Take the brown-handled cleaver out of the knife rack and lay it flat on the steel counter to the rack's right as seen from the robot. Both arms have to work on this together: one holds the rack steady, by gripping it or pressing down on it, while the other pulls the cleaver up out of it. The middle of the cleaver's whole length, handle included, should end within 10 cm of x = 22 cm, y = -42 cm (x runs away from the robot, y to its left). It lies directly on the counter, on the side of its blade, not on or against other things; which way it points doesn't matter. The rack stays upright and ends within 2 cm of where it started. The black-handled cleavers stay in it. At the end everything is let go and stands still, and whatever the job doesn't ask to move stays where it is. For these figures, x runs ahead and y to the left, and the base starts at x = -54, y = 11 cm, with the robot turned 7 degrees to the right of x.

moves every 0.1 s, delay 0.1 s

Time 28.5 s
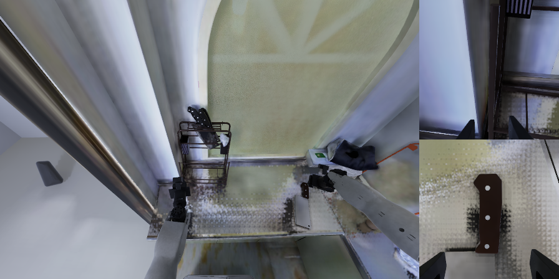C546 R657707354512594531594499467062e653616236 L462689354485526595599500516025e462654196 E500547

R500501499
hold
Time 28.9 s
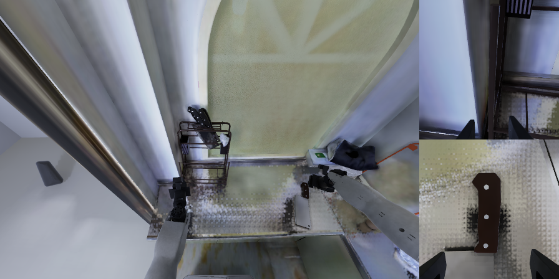C546 R657707354512594531594499467062e653616236 L462689354485526595599500516025e462654196 E500547

hold
hold
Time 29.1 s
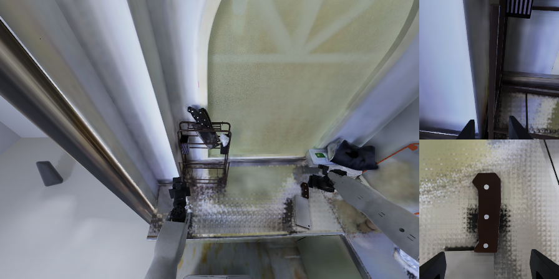C546 R657707354512594531594499467062e653616236 L462689354485526595599500516025e462654196 E500547

hold
hold
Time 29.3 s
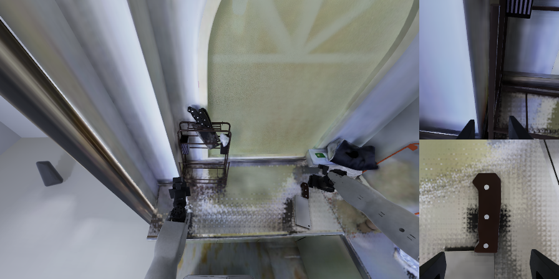C546 R657707354512594531594499467062e653616236 L462689354485526595599500516025e462654196 E500547

hold
hold
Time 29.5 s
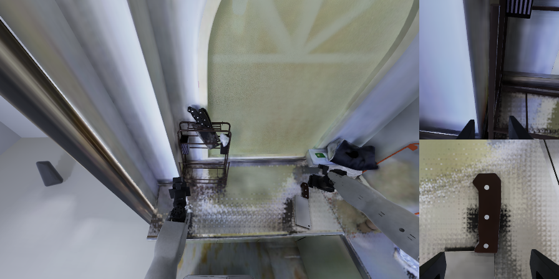C546 R657707354512594531594499467062e653616236 L462689354485526595599500516025e462654196 E500547

hold
hold
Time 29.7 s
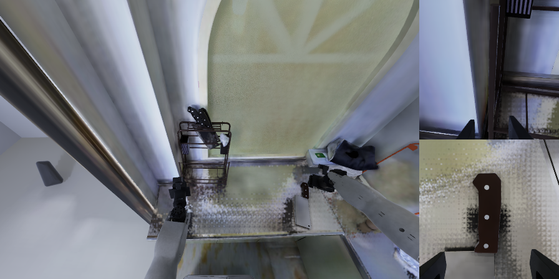C546 R657707354512594531594499467062e653616236 L462689354485526595599500516025e462654196 E500547

hold
hold
